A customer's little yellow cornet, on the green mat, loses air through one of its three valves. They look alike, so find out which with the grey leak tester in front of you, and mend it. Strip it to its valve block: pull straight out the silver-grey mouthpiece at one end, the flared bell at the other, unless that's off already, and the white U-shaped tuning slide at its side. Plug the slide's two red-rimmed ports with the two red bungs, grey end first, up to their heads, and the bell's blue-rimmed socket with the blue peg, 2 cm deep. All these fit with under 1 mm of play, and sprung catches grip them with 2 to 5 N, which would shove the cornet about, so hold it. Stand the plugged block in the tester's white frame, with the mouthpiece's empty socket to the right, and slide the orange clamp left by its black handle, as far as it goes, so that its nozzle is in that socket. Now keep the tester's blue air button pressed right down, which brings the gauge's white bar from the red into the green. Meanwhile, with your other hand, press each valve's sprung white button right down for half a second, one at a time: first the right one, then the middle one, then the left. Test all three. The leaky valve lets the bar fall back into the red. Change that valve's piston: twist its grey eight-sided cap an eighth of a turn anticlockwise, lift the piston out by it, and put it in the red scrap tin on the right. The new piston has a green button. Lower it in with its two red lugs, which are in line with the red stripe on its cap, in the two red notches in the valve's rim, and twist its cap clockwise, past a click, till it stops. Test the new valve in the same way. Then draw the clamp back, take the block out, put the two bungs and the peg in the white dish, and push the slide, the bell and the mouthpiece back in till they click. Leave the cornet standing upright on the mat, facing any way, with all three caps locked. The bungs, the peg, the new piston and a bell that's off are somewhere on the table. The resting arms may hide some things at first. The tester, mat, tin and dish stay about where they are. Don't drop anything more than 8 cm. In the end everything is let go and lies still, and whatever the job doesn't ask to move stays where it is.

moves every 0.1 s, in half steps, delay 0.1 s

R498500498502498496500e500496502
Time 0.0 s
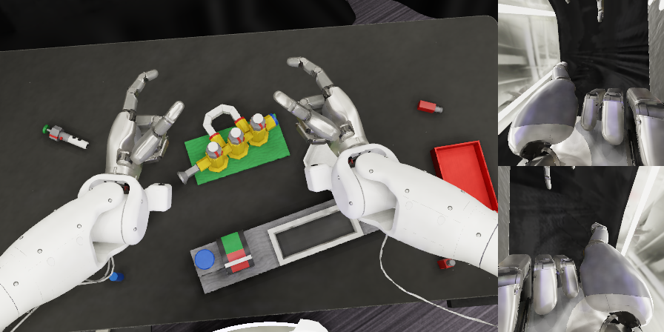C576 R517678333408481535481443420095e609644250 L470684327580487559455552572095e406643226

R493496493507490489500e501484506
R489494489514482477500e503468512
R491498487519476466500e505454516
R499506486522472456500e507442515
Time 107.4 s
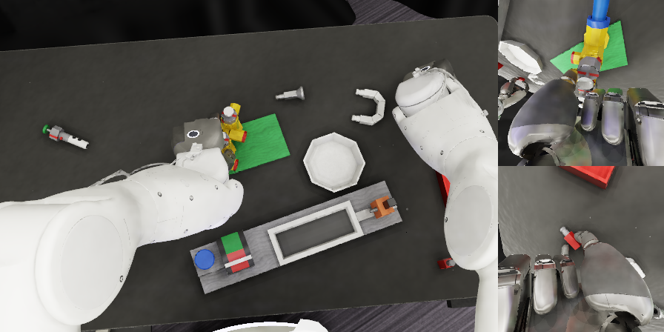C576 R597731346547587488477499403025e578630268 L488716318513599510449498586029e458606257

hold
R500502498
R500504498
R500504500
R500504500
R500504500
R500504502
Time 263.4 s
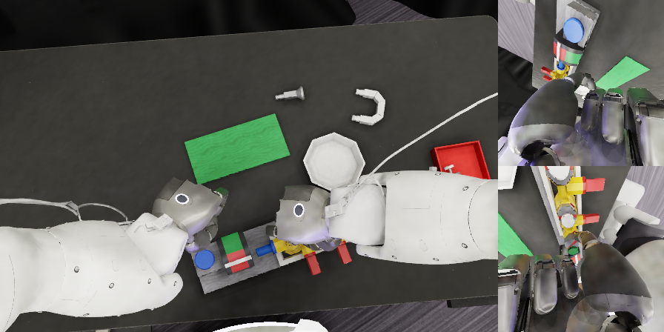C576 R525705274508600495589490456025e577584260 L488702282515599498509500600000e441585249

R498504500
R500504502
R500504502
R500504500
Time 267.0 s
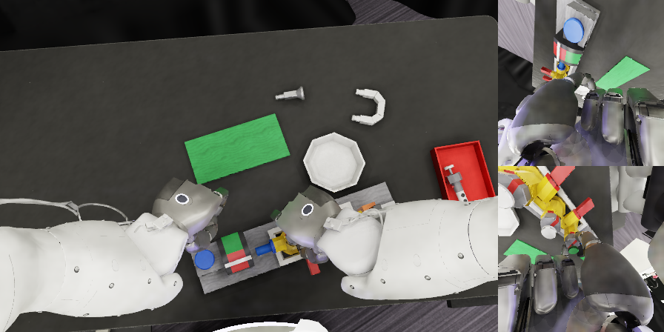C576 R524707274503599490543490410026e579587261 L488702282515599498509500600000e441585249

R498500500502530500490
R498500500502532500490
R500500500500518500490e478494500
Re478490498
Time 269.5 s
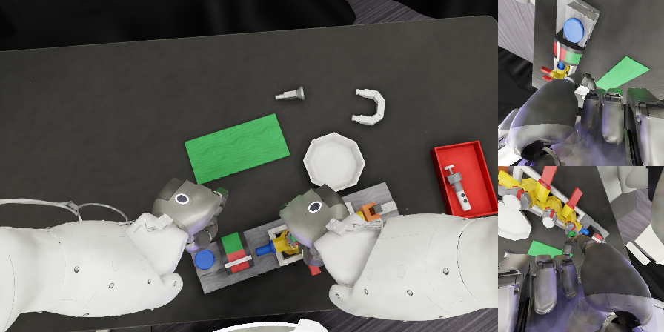C576 R524696274502600491524491403000e570574254 L488702282515599498509500600000e439585248

hold
L499502492499502494500e484506499
L493508469496504480500e444524493
L485510442495508463500e403544481
L482508426496508457500e389554466
L484502428495506461500e403552459
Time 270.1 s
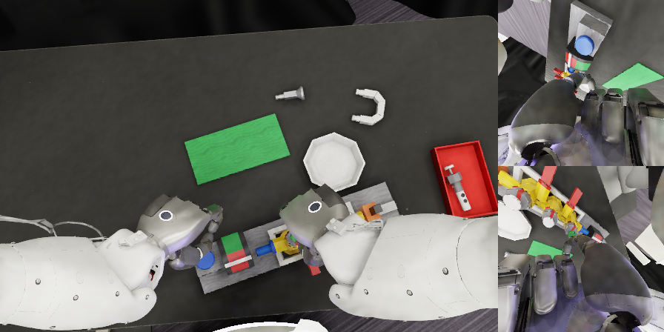C576 R524696274502600491524491403000e570574253 L485704271538592494515501599000e426592245

L490498451498504476500e439534468
L496498482499500492500e477512486
hold
hold
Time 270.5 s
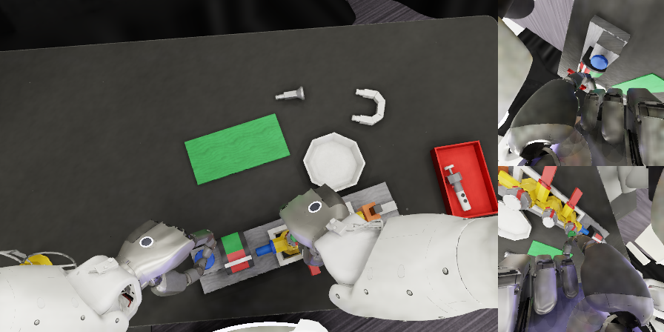C576 R524696274502600491524491403000e570574253 L484704264547588491516501599000e415599241

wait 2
L498522502e499522506
L494564499500502500500e501560516
L493570493e503566516
L497534492e501532506
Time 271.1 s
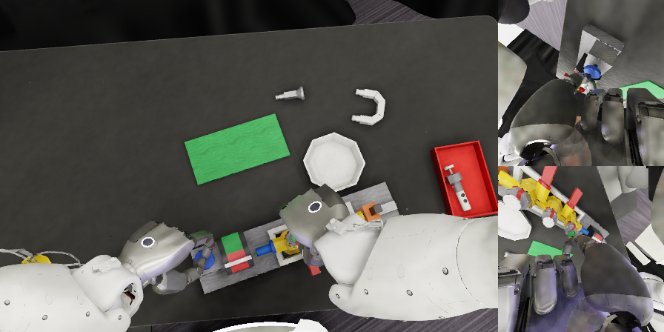C576 R524696274502600491524491403000e570574253 L483714264547588492517500599000e415604243

L500508496
hold
hold
hold
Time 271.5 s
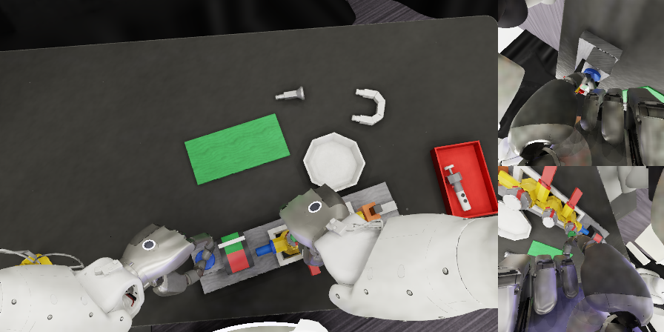C576 R524696274502600491524491403000e570574253 L483715264547588491517501599000e415608243

hold
L500502500
Le483510488
Le483510488
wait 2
R498498504502496502500e500498500
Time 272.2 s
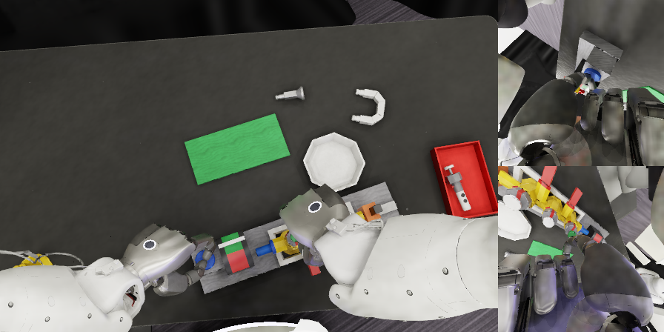C576 R524696274502600491524491403000e570574253 L483715264547588491518500598000e414608242

R487494509504480504500e498498498
R477490510507462509500e496496496
R477488508509450509500e496494496
R482488500509440507500e495494493
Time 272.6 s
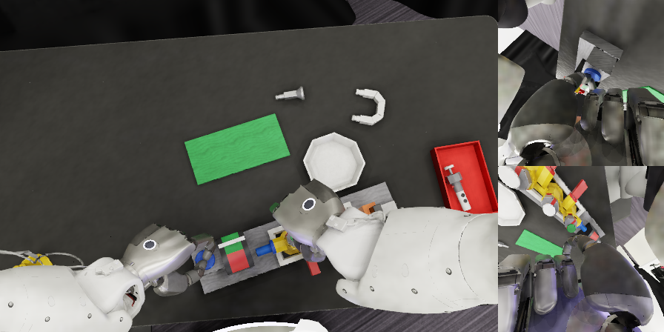C576 R520694276498600496550497413000e569573253 L483715264547588491518500598000e414608242

R493490491508436505500e495492493
R507492485506436501500e495492493
R520496482504442496500e495492493
R522500484501456494500e496496496
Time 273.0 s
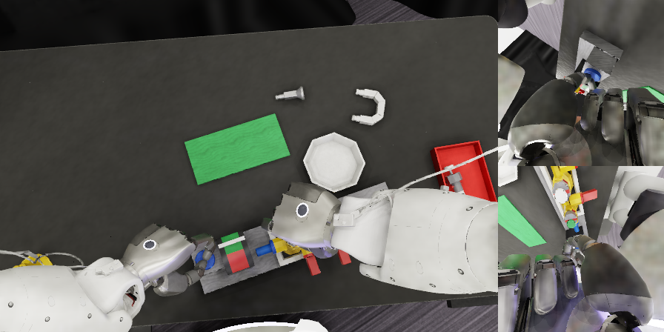C576 R520693273497600499582501443000e568572252 L483715264547588491518500598000e414608242

R515500489500474496500e498498498
R506500497500492498500e500498498
hold
hold
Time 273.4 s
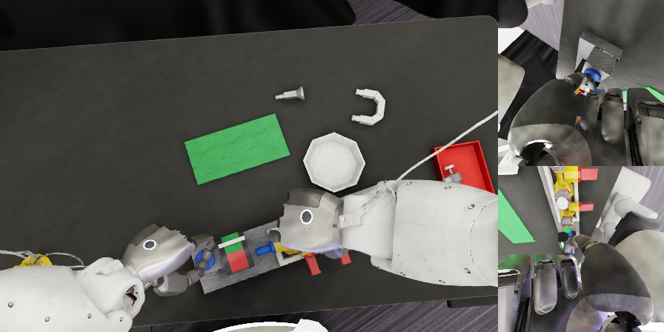C576 R523693271500600499590499456000e568572252 L483715264547588491518500598000e414608242

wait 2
R502512504e499510510
R505536510500498500500e498532526
R507542511e498536528
R504520504e499518514
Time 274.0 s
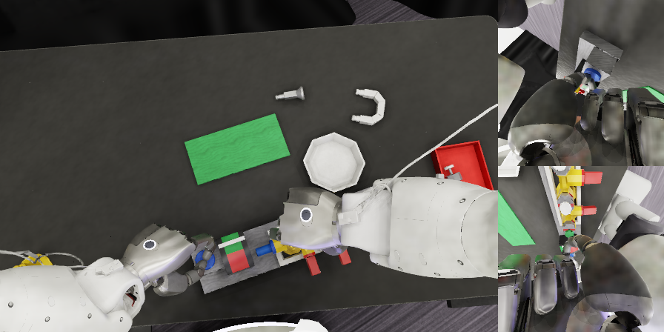C576 R524698273500600499590499457000e568575254 L483715264547588491518500598000e414608242

hold
hold
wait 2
R500510500e499510506
R500532500e496526520
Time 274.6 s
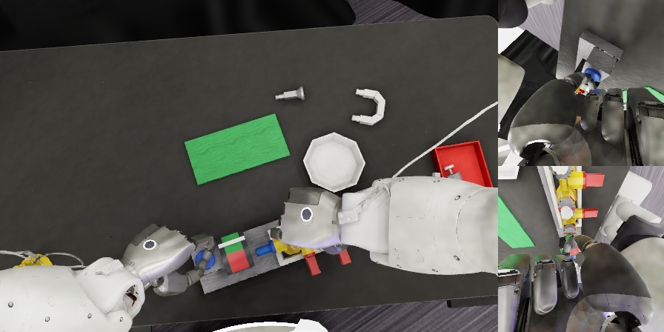C576 R524700273500600499590499457000e567578256 L483715264547588491518500598000e414608242

R500536498e496530520
R500516498e497514510
hold
hold
